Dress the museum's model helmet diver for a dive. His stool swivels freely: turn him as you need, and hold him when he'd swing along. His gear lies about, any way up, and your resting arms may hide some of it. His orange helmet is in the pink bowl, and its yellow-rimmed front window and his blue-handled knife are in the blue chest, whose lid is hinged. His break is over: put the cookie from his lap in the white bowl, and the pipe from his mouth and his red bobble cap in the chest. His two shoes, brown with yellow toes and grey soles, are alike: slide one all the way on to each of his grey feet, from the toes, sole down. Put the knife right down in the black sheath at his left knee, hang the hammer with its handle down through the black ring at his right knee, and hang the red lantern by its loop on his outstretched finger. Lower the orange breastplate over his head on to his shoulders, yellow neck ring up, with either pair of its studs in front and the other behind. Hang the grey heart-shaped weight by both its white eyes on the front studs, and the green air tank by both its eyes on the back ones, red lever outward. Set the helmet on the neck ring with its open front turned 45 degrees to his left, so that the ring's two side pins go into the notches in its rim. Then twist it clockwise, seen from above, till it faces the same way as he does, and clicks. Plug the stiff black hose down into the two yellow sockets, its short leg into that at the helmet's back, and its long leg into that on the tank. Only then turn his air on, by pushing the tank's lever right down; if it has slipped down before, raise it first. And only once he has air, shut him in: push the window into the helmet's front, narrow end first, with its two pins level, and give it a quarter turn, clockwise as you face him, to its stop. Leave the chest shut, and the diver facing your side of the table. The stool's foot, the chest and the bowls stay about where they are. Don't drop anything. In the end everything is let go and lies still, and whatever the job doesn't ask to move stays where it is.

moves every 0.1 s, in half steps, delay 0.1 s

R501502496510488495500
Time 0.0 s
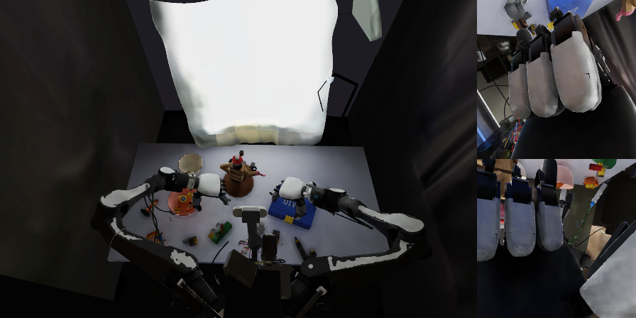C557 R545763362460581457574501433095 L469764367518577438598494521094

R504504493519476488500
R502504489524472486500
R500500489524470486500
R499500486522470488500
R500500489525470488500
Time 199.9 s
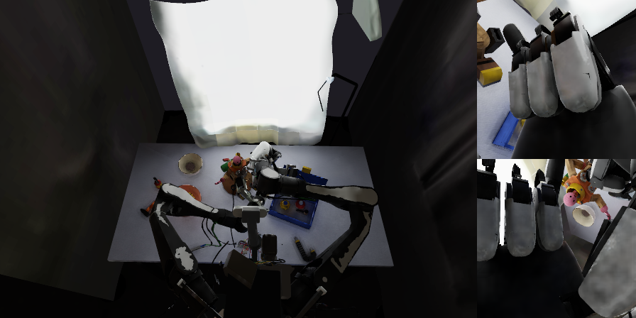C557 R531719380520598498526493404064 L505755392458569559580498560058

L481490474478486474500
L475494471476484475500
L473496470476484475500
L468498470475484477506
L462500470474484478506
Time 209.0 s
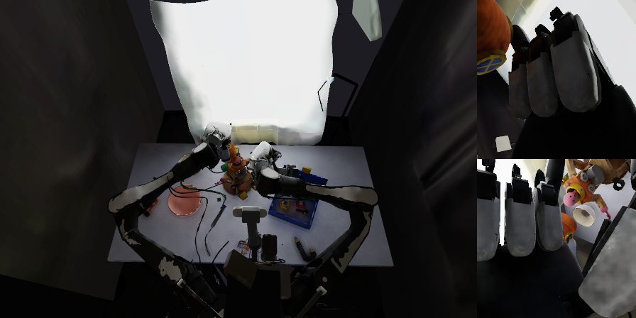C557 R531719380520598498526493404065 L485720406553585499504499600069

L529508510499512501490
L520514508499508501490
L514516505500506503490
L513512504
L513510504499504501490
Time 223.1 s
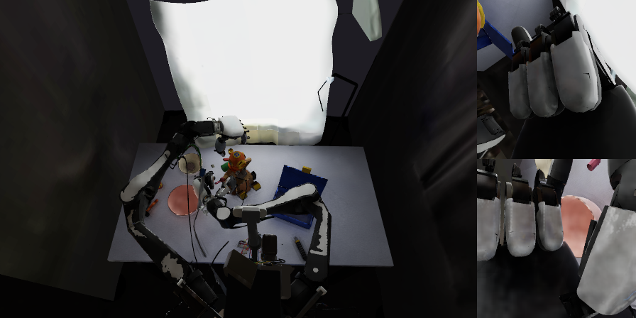C557 R475751387532577556587500451037 L490730416528588461584498555081

R500500500500500500505
R500500500500500500505
R500500500500500500505
R492500500495490512505
R485502502490480523505
R489500500487474523505
R497500500487474520505
R505502491484472518505
R511504485482472513505
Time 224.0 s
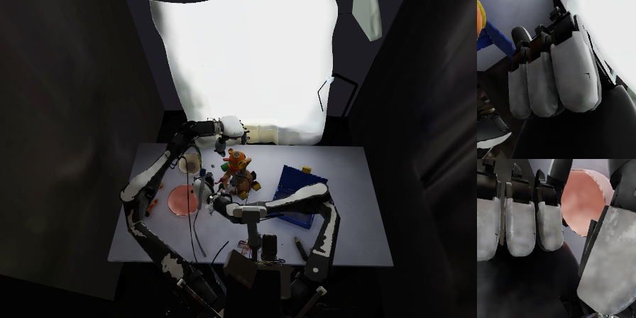C557 R471752384505587549594512469037 L490730416528588461584498555081

R526514478479472508500
R534518475479470505500
R553526472477472498500
R567532475477476492500
R553524487483486495500
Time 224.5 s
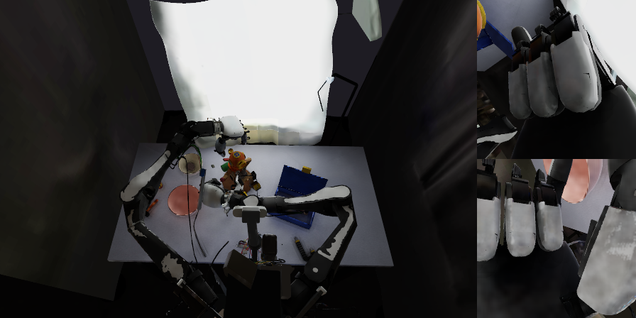C557 R476756377492594532599512489037 L490730416528588461584498555081

R555522491486490495500
R563526488484486494500
R570532483481486491500
R579530488483490492500
R582524494486490495500
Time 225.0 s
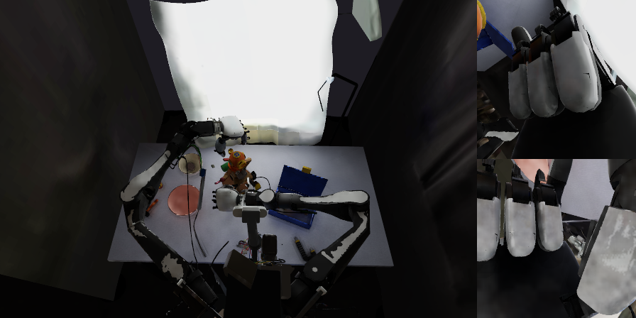C557 R489763372493598516600507501037 L490730416528588461584498555081

R585524494483492495500
R586522495484492496500
R586516495487494499500
R587514494486494501500
R587510491487494502496
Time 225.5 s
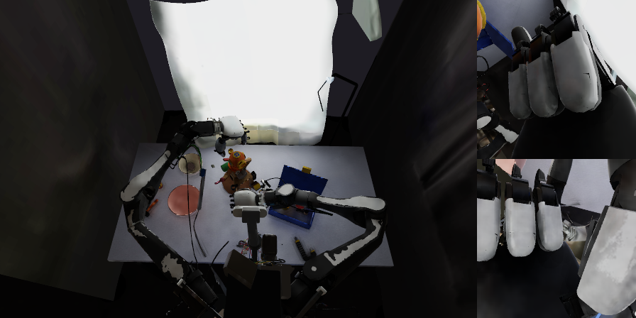C557 R508768368494600503599506511037 L490730416528588461584498555081

R589508489489494503500
R589508487490496505500
R587510480492496503500
R582512473492494500500
R579512467492492500500
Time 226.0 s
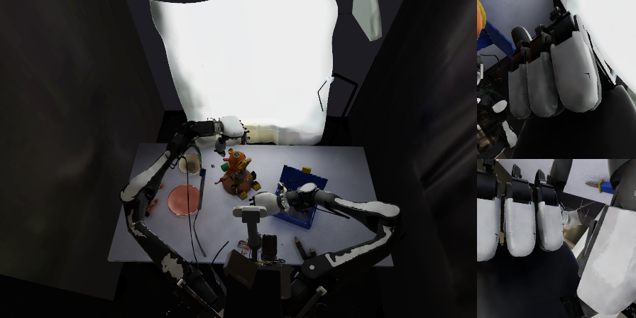C557 R526770363490599495598511517037 L490730416528588461584498555081

R573514462493492499500
R572516458493494496500
R569518455493492496500
R563518449496492496500
R560520447498494496500
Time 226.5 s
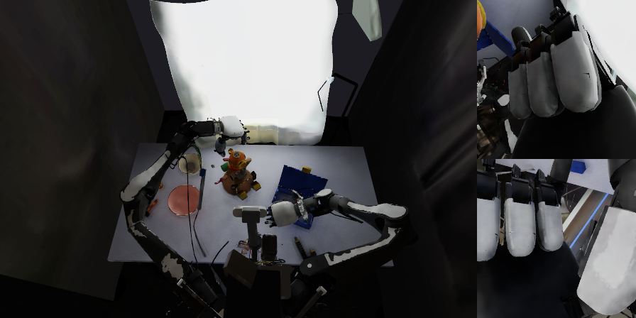C557 R541773353492599491596511525037 L490730416528588461584498555081

R557520444498494496500
R556518437500494494500
R551518436503494494500
R549516439503496494500
R534512455
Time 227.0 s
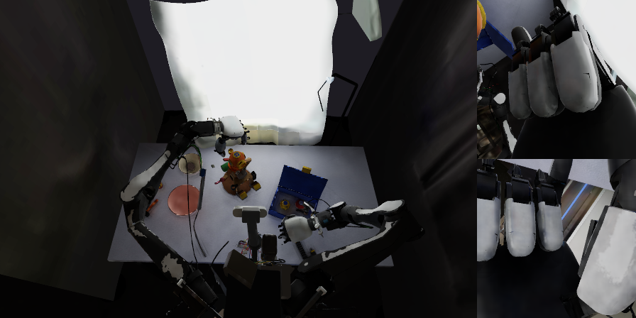C557 R552777341494600495595507531037 L490730416528588461584498555081

R530508462500498494500
R524504468504498496500
R524504468503498494500
R521504471503498494500
R516502480
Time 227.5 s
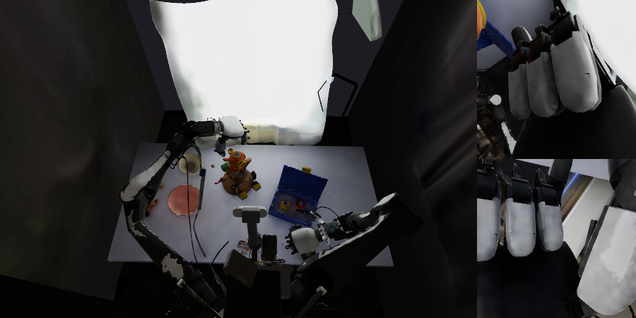C557 R558779333498600499594503534037 L490730416528588461584498555081

R513502482500500497500
R512502487503500497500
R511502485
R512502484500500497500
R511502485500500497500
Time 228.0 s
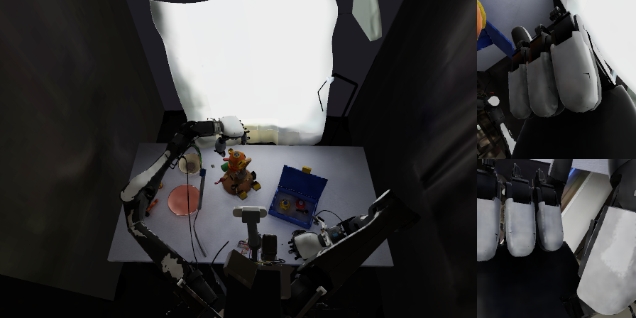C557 R561780329500600500594500535037 L490730416528588461584498555082

R507500493
R503500497
hold
hold
R500516500
R499530501
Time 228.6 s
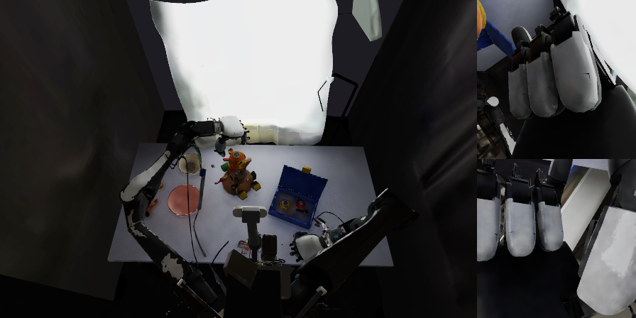C557 R562780328500600501594499535037 L490730416528588461584498555082

R500536500
R500532500
R499524499500498500500
R500520500
R500518500
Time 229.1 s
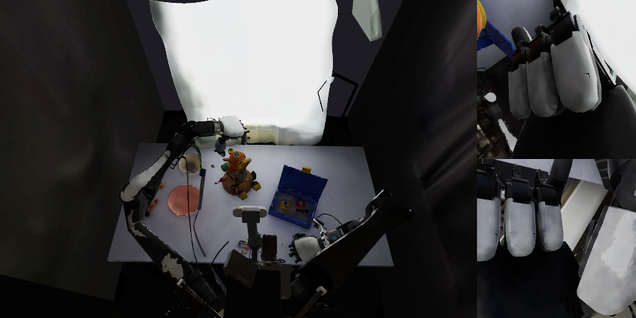C557 R562786328501600501594499535037 L490730416528588461584498555082

R500518500
R500518500
R500518500
R500512500
R500506500
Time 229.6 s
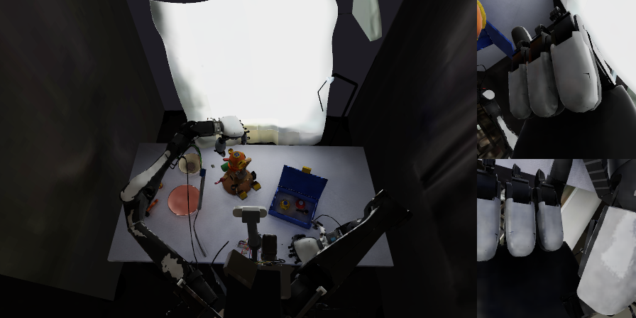C557 R562789328501600501593499536037 L490730416528588461584498555082

R500504500500500500487
R501502501500502500487
R501502501500502500490
hold
hold
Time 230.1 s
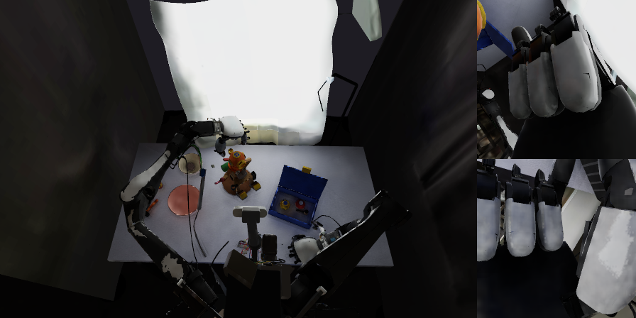C557 R562790328501600501594499535026 L490730416528588461584498555082

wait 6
R500502500
R500506500
R500508500
R500508500
R500508500
R500508500
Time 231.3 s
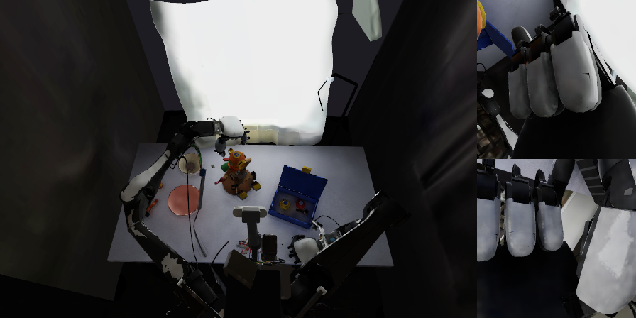C557 R562791328500600501594499535026 L490730416528588461584498555082

R500508500
R500510500
R500500500
hold
hold
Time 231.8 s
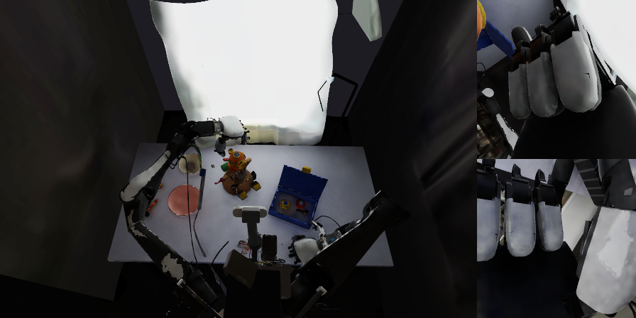C557 R562791328500600501594500535026 L490730416528588461584498555082

hold
R501506501500500500476
R501510501500500500476
R499508499499500501486
R499506499500500500489
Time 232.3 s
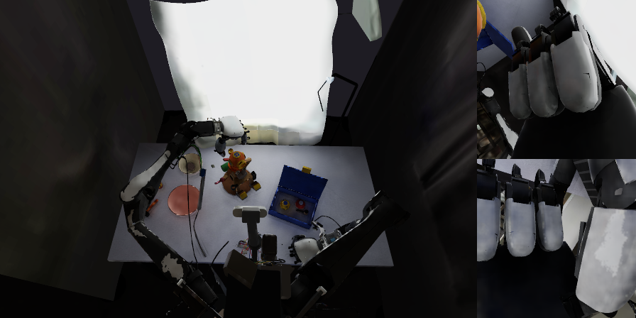C557 R562792329500600501594500535014 L490730416528588461584498555082

R499506499500500500489
R497506497500500500489
R497496497
R497488497
R499480501
R497472500
R499478501
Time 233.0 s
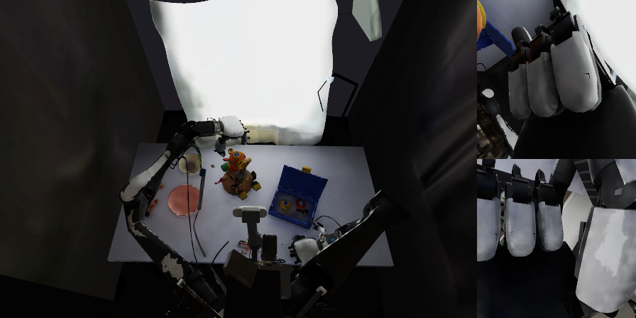C557 R563791328501600501594499535014 L490730416528588461584498555082

R497488500
R497494500
R496496499
R496496499
R496496499
R496496499
hold
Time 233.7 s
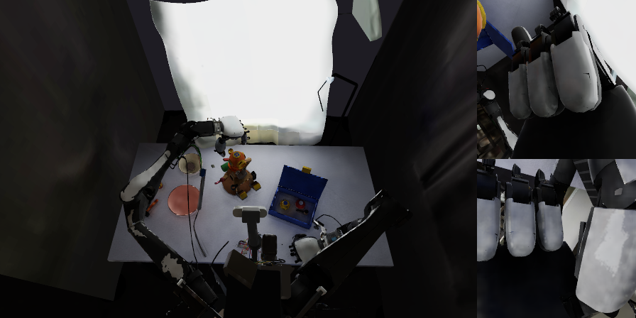C557 R563789329501600501594499534014 L490730416528588461584498555082

hold
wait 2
R500482500 L506500479498494485500
R501464501 L512500457496488472500
R499444504500502500490 L516498439494484465500
R499432507500506500490 L509494437492480465500
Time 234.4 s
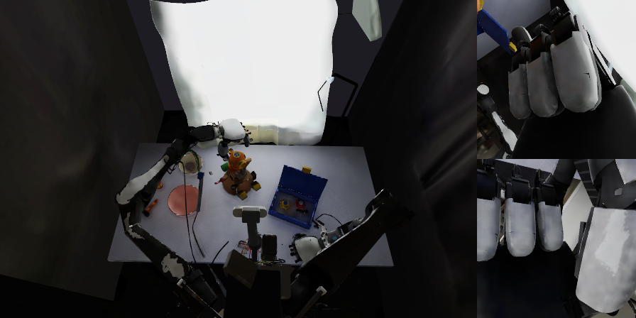C557 R562783328500600500594500534014 L495730409542582461580487559082

R485446519499520504490 L516488436490476466496
R476468529496532507490 L524486435490474466500
R482488522497524506490 L515492457494484480500
R482492516497522506490 L519492453487484482500
R480492519495528506490 L529486451489478482500
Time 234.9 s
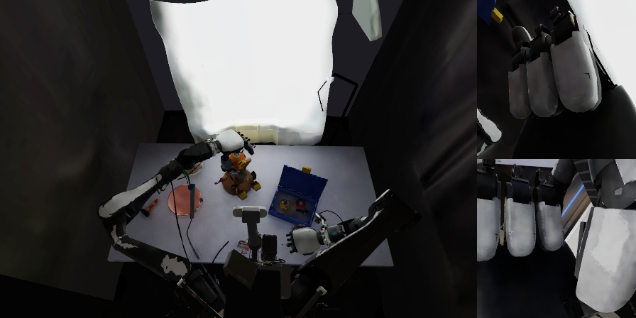C557 R558776333495600498598505517014 L500727397565567465565475572082

R481492518495524506490 L526488454489480485500
R480490519496524507490 L530492444484482488500
R480490525496530507490 L533492441478480491500
R482492519496524504490 L524494454481484494500
R481490521495526506490 L529490445470484491500
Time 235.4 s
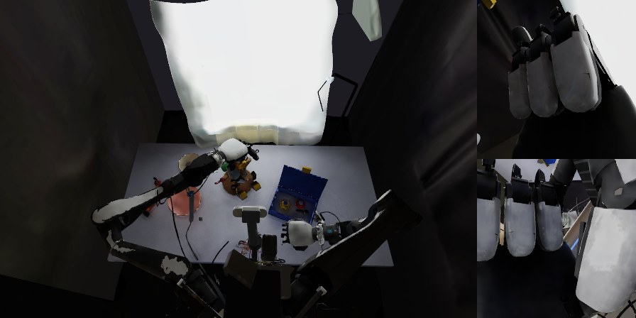C557 R553773338489599496599511495014 L507726386575559469552477582082

R477486528492534509490 L529488442466482493500
R473484535493538510490 L530488435460482496500
R472482534493538510490 L529488434460486499500
R472480531492538512490 L520492458476492500500
R470478529491538513490 L512494481492500500500
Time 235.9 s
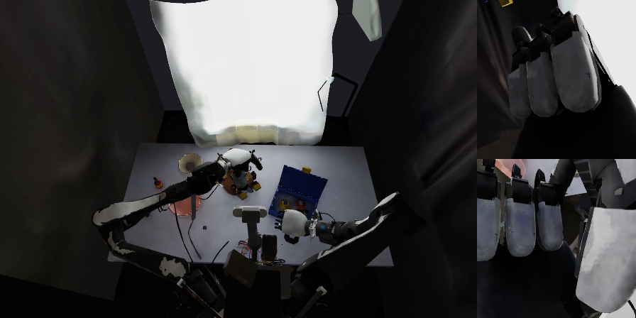C557 R547769346479598495591518462014 L512723373582546466538502593082

R470478529491536513490 L503498497
R470478529491536513490
R471478528491536513490
R471476528489536515490
R474478528488536516490
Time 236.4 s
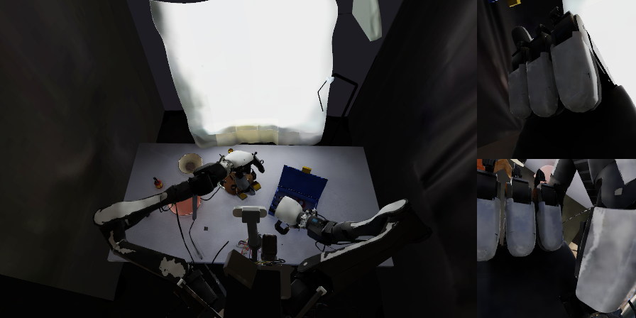C557 R542765353468595496574522436014 L513723373581547465539502592082

R476478529489536515490
R480482531489536515490
R481482529487534518490
R483484530487534518490
R486482533489534517490
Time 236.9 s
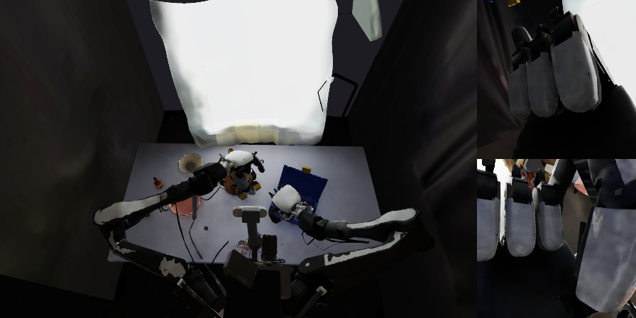C557 R539760362456590500544522413014 L513723373581547465539502592082

R483482530488534519490
R483480530488534519490
R480474528488534522490
R477468528490532523490
R477462525492532523490
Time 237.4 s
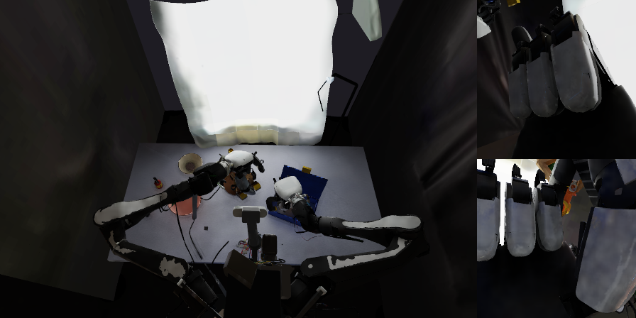C557 R537755370444583507512517402014 L513723373581547465539502592082

R477456522494532524490
R481452515494534524490
R482450511494534524490
R486452503494530521490
R489458498494524519490
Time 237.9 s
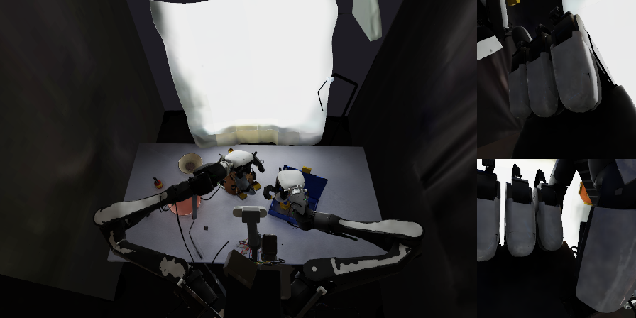C557 R535746373435574520483511402014 L513723373581547465539502592082

R490466496494520516490
R493474493493516510490
R494480489495512509490
R494484489495510509490
R497486489495508506490
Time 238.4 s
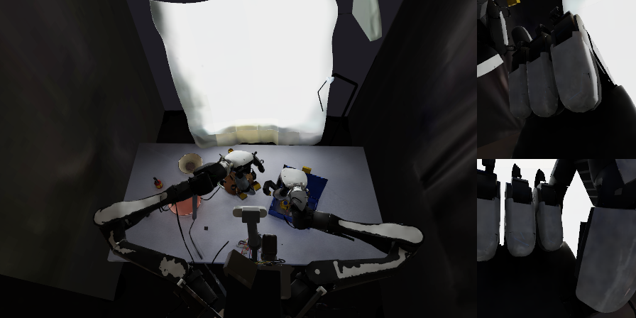C557 R534739371431568526466502406014 L513723373581547465539502592082

R498486490495508506490
R495486490495510506490
R495490493496506504490
R494494497
R496498499
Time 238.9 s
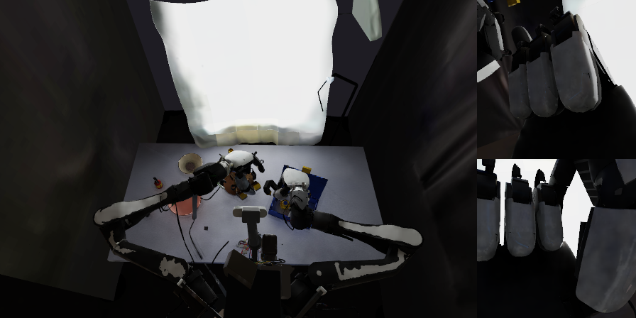C557 R535737370431567529460498408014 L513723373581547465539502592082

hold
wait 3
L521512498497502500500
L537522499494504500500
L535524497497506503500
L531520490
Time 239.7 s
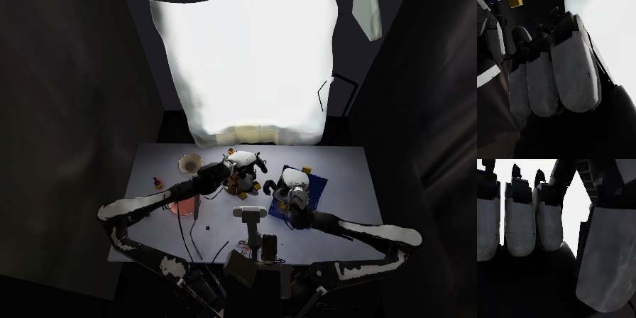C557 R534737370431567528460498408014 L517725373581546463539505592082

L528516488
L524518486
L521516486
L515512489
L511510491
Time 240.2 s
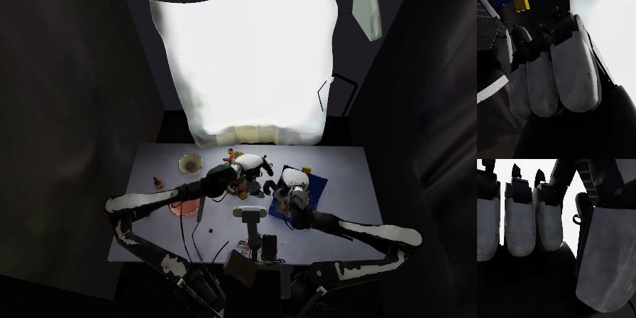C557 R534737370431567528460498408014 L522728371581546463540505592082

L511510491
L514510491
L515510489
L511508491
L505506494
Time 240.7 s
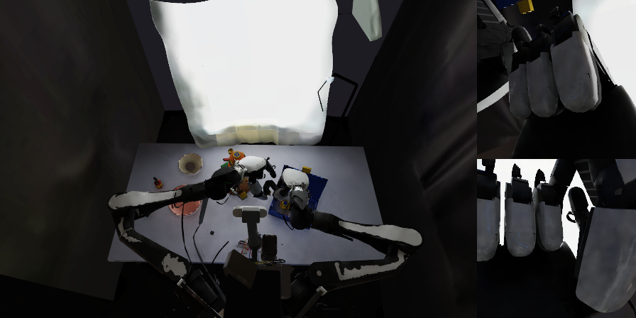C557 R534737370431567528460498408014 L524730370581546463540505592082

L501504496
L500504497500502500460
L500504497500502500460
L500502497500500500460
L500500500500500500460
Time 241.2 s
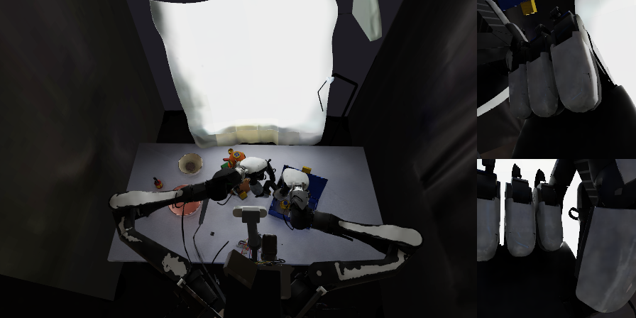C557 R534737370431567528460498408014 L525730369580546462540505591055

L500500500500500500460
L500500500500500500460
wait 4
R500500500500500500526
R500500500500500500526
R500500500500500500521
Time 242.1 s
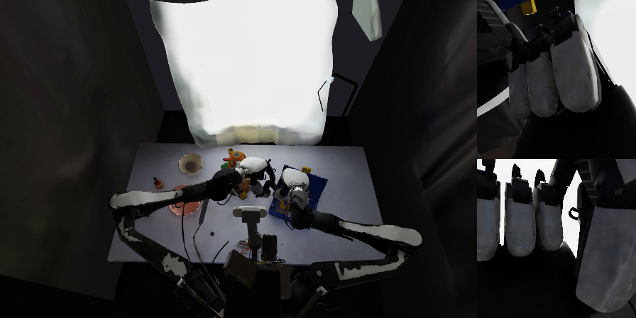C557 R534737370431567528460498408018 L525730369580546462540505591055

R500500500500502500513
R500500500500502500509
R500500500500500500507
R500500500500500500506
R501500501500500500505
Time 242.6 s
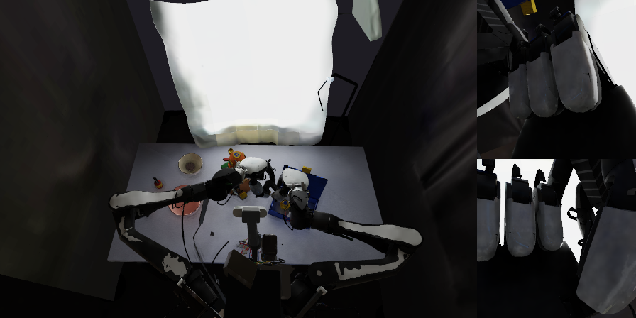C557 R534737370431567528461498408029 L525730369580546462540505591055

R501500501500500500505
R511490497500500500505
R522480491500500500505
R542460484501502501505
R557448482501504501505
R541460491503506506505
R518480501505506507505
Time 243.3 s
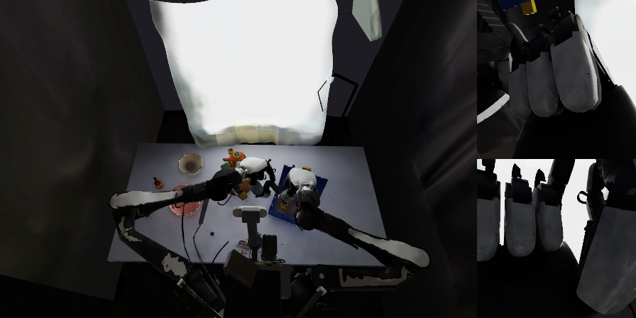C557 R541730366432568527462498408029 L525730369580546462540505591055

R504498498500502503505
R500500497500500500505
R500500500500500500505
R500500500500500500505
R500500500500500500505
R501500501500500500505
R500500500500500500505 L495498528511504500490
R501500501500500500505 L490496558523508499490
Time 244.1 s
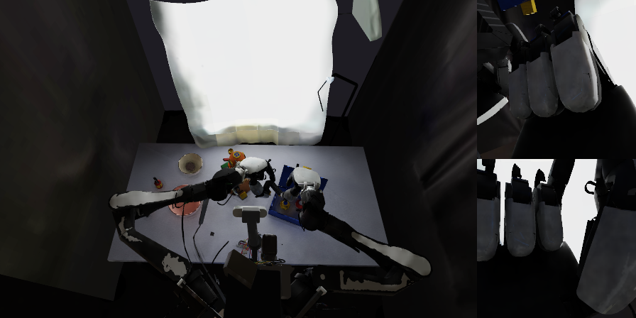C557 R542729366431567528461498408029 L525730370580547462542503591054

R501500501500500500505 L486496569524508500490
R501500501500500500505 L479496570526508502490
R500500500500500500505 L477494572528510502490
R500500500500500500505 L478496559524508503490
R487516520492492506513 L470494559524510506490
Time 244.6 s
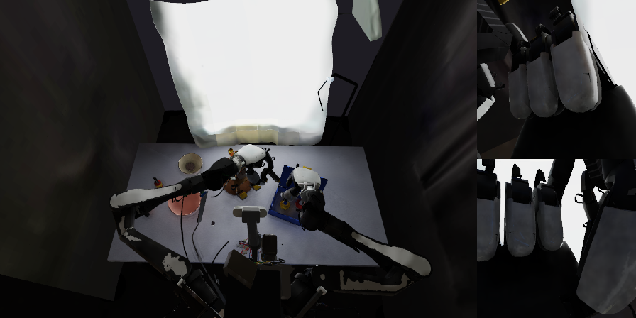C557 R542729366431567528461498408029 L522729386576556467550483585054

R473534541483486512513 L466488561526512505490
R472536545483486512511 L467486557521510503490
R472536545485486511524 L460488561522510509490
R466538545483484512523 L460482564522510509490
R467540548483484512518 L460478567522510509490
